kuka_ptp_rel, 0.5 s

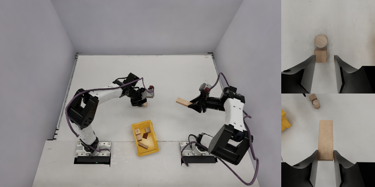R joints -28 67 46 -67 -66 -79, 214 -259 168, 42 81 -41, 87 -49 -8, 30. L joints -36 101 64 -25 31 51, 279 27 72, 2 -63 -77, -100 0 -3, 39. Camera -169 29 963, 50 0 -87, 0 -100 0

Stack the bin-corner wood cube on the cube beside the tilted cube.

R: GRIP(0.0)
L: PTP_REL {A1 -14.47, A2 -14.34, A3 -9.95, A4 4.68, A5 -13.89, A6 -19.71}
L: GRIP(37.9)
